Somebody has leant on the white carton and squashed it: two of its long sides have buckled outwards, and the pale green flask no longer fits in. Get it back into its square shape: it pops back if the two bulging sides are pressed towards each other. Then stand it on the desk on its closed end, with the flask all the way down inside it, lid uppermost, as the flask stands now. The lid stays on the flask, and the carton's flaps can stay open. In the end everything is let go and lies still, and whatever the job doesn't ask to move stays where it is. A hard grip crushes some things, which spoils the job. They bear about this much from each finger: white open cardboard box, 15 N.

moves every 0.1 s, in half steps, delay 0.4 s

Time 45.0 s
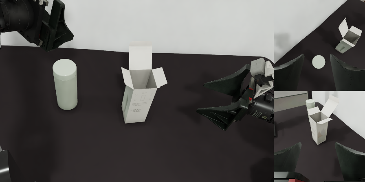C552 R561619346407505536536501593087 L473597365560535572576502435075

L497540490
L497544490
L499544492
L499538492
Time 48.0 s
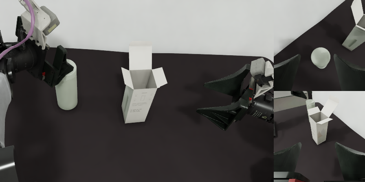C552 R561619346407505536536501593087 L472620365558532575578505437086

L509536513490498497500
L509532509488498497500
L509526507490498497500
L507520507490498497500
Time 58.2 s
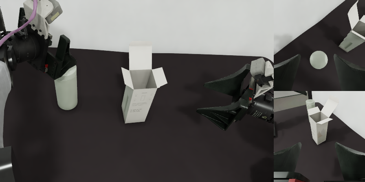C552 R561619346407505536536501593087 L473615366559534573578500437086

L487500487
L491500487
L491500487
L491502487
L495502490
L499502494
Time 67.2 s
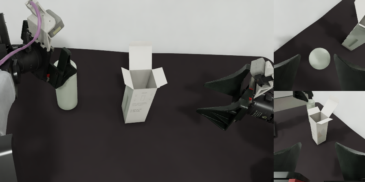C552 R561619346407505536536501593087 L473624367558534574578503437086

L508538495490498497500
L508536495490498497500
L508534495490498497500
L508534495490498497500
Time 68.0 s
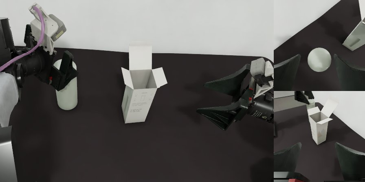C552 R561619346407505536536501593087 L474629367558535573578500437086

hold
hold
L500500500500500500460
L500500500500500500460
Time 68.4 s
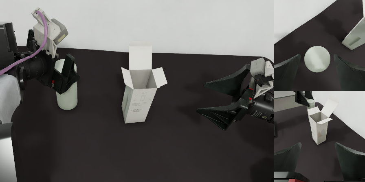C552 R561619346407505536536501593087 L475631367558537573579498438086

L500500500500500500460
L502500498500500500460
L500500498500500500460
L500500498500500500460
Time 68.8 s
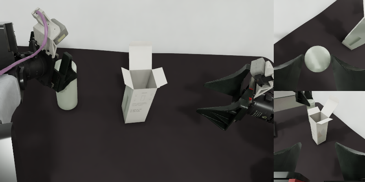C552 R561619346407505536536501593087 L475631367558537573579498438059

L500492498
L500484498
L500476500
L500468500
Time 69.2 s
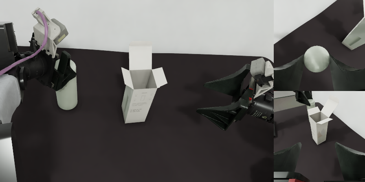C552 R561619346407505536536501593087 L475631367558537573579498438059

L500468500
L500468502
L500468504
L500468504
L500468504506502501490
L500468504506502501490
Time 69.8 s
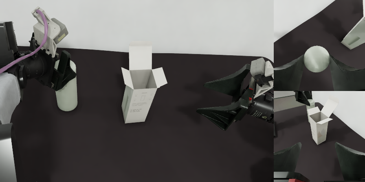C552 R561619346407505536536501593087 L475631366558539572579497439059

L499470506508502501490
L499470508510502501490
L499472506510502501490
L500478504508502501490
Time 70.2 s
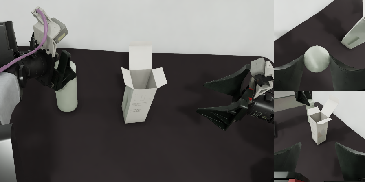C552 R561619346407505536536501593087 L475631366558540571579495439059

L500486502
L500494502
hold
hold
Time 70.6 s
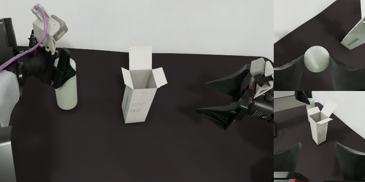C552 R561619346407505536536501593087 L475628367558538572579497439059

hold
hold
hold
hold
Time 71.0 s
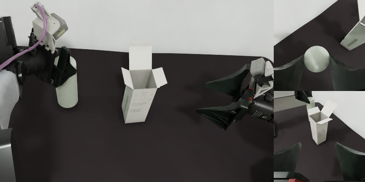C552 R561619346407505536536501593087 L475627367558537572578498438059

L500466500
L502430500
L506398501502504500490
L510386501504506500490
L518390498504512500490
L524398496502516502490
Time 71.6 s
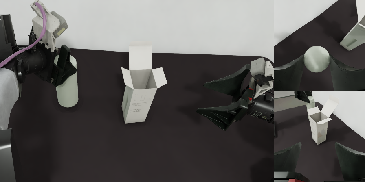C552 R561619346407505536536501593087 L475625367559538572578497438059

L530404497502520502490
L530412503500522502490
L532424505498522500490
L534426505498522500490
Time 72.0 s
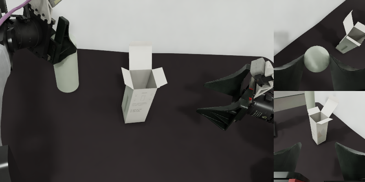C552 R561619346407505536536501593087 L477602366561536570576497435059

L542434504498524500490
L548438502498524500490
L560454503498522502490
L566466502496522502490
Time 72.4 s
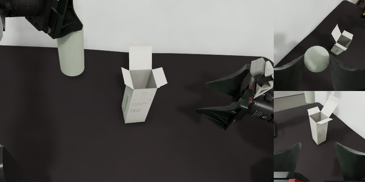C552 R561619346407505536536501593087 L481585366568536564569498428059

L576484499494520499490
L578498501492516501490
L554512507488508501490
L553516511490504501490
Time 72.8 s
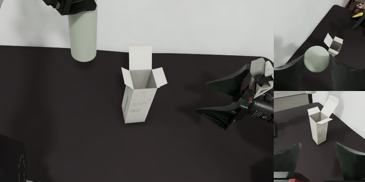C552 R561619346407505536536501593087 L491571364575535556559501419059

L559520511490504501490
L557526509488504503490
L562532507484504503490
L569532512488504503490
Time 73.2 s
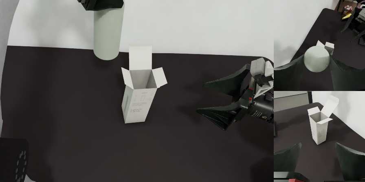C552 R561619346407505536536501593087 L501568362581534548551502414059

L563530514488504503490
L559534511488502505490
L553538515488500505490
L549534516490498505490
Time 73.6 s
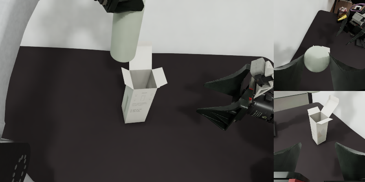C552 R561619346407505536536501593087 L514566361584533542544502410059

L535544517490496505490
L526552518490494505490
L516558520487492507490
L507564513483492507490
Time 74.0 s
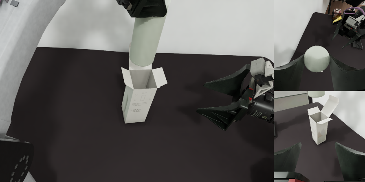C552 R561619346407505536536501593087 L524567359587533537539502408059

L503556510487494507490
L499554508489494507490
L500550504492494505490
L500548502493496505490
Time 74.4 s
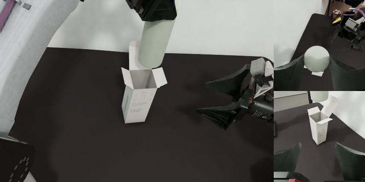C552 R561619346407505536536501593087 L527569361587533537539501408059

L498544498493496505490
L498534496494496503490
L498528496496496504490
L498524496494496503490
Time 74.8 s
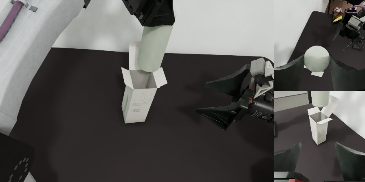C552 R561619346407505536536501593087 L528574362586535537540500408059

L498524496493496505490
L498524498493496505490
L498524498493496505490
L498524498494496503490
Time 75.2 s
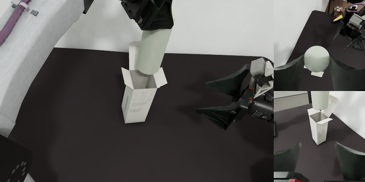C552 R561619346407505536536501593087 L528575362586534537540500408059

L498518498496498504490
L498510498
hold
hold
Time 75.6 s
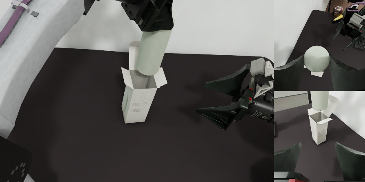C552 R561619346407505536536501593087 L528577362585536538541499409059

hold
L500516498
L502530500
L502526502
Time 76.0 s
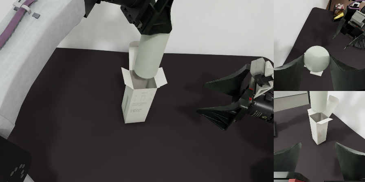C552 R561619346407505536536501593087 L527578362585537538542498409059

L502520504
L502516504
L502514504
L502514504
L502508504
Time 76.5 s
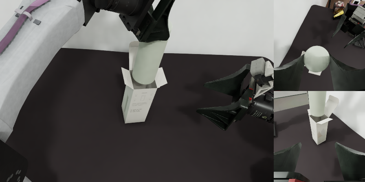C552 R561619346407505536536501593087 L527583361584539537542497409059

L502508502
L502508504
L502512504
L502514504
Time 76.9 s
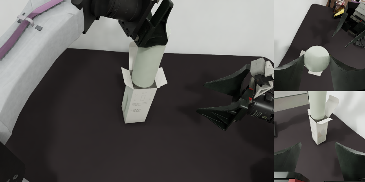C552 R561619346407505536536501593087 L527587361584539537542497409059

L502512504
L502504504
L502498504
L502494504
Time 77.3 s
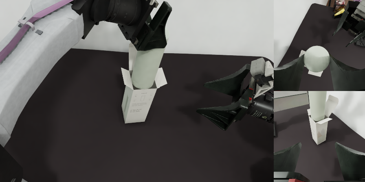C552 R561619346407505536536501593087 L527589361584538538542497409059

L502494504
L502496502
hold
hold
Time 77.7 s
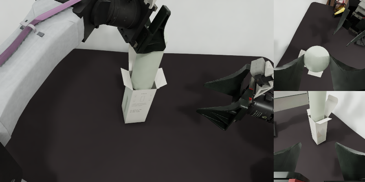C552 R561619346407505536536501593087 L527590361584538538542497409059

hold
hold
L500518500
L500538500
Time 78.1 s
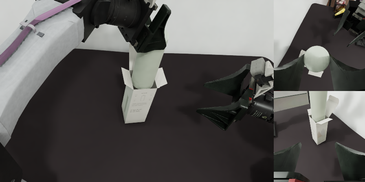C552 R561619346407505536536501593087 L527589361585537538542498409059

L500566498
L500582498
L500562496
L498562496
L500560498
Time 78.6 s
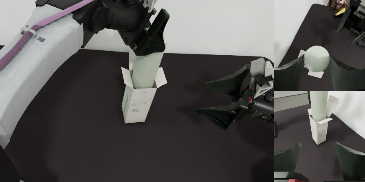C552 R561619346407505536536501593087 L527593361585536539542499409059

L498556498
L498558496
L500550500
L500548498
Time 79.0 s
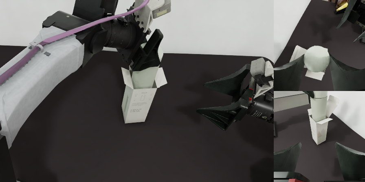C552 R561619346407505536536501593087 L527605361585536539541500409059

L500544498
L500528500
L500524500
L500524502
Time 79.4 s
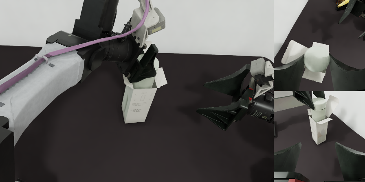C552 R561619346407505536536501593087 L527614361585537538541499409059

L500528500
L500528500
L500528502
L502528502
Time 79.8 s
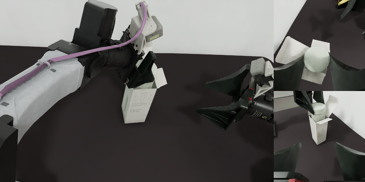C552 R561619346407505536536501593087 L527618360585536538541499409059

L502528502
L500524502494500501490
L500520502494498501490
L502518504494500501490
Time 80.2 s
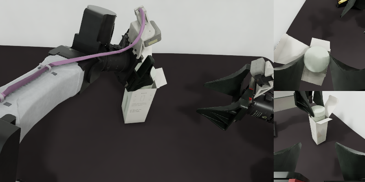C552 R561619346407505536536501593087 L527620360585536539541500409059

L502518504494500501490
L502516504494500501490
L502516504494500501490
L502516504494500501490
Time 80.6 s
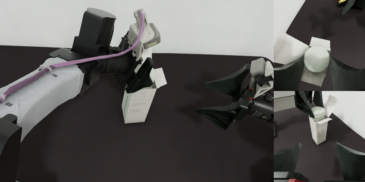C552 R561619346407505536536501593087 L527621360585536539541500409059

L502512502
L500506502
hold
hold
hold
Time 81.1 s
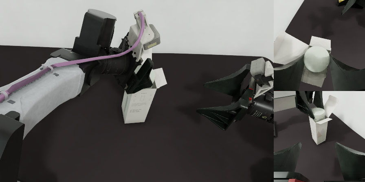C552 R561619346407505536536501593087 L527623360585537538541499409059

L500500500500500500514
L500500500500500500512
L500500500500500500510
hold
hold
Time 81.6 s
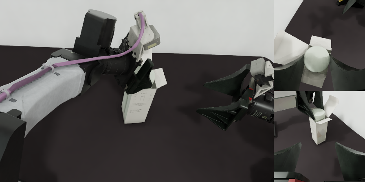C552 R561619346407505536536501593087 L527623360585537538541498409059

hold
L500498502
L500496502
L492472499
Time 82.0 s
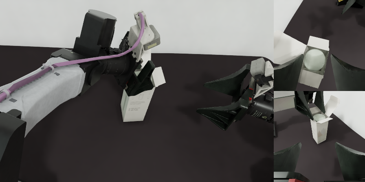C552 R561619346407505536536501593087 L527623360585537538541498409070

L486450497
L472426494
L463412489510500497500
L443412481514500495509
L440420477516502495509
L444434475514504497506
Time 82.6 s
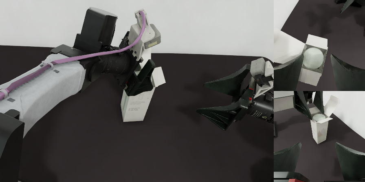C552 R561619346407505536536501593087 L527622359584541535541494409070

L465450483514506497500
L473454486514506497508
L473460484512504497508
L469458485512502497505
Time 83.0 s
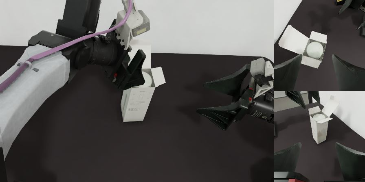C552 R561619346407505536536501593087 L517612356583541537544493410078

L473456486514504497500
L479460488514504497500
L481464488514504499500
L481466488512504499500
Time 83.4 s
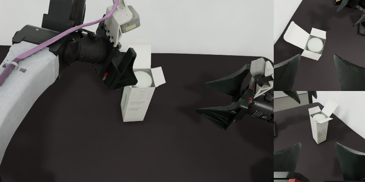C552 R561619346407505536536501593087 L513610354584540537543493410086

L481464488512502499500
L483464488512502497500
L487468491512502497500
L491470493512502499500
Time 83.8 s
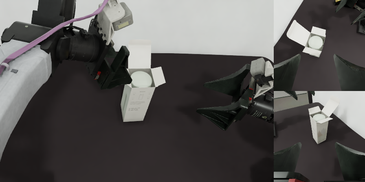C552 R561619346407505536536501593087 L510608352584540536542493410086

L495474493510502499500
L497474494510502499500
L497476494510502499500
L495476493510502499500
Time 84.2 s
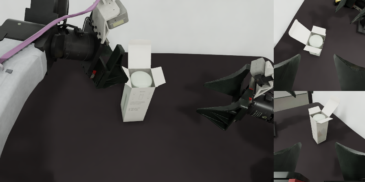C552 R561619346407505536536501593087 L508607352584539537542494409086

L496480496508502499500
L498488498
hold
hold
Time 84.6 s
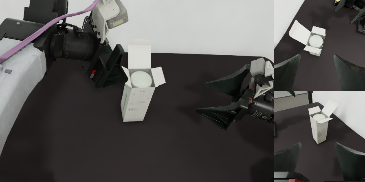C552 R561619346407505536536501593087 L508606352585538537542495409086

hold
hold
hold
hold
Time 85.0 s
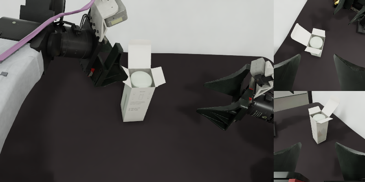C552 R561619346407505536536501593087 L508604351585537537541498409086

hold
hold
hold
hold
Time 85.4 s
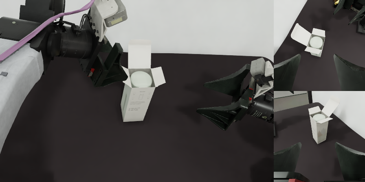C552 R561619346407505536536501593087 L508604351585537537541498409086

hold
hold
hold
hold
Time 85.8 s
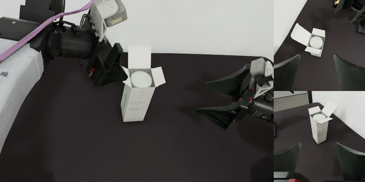C552 R561619346407505536536501593087 L508604351585537537541498409086

done
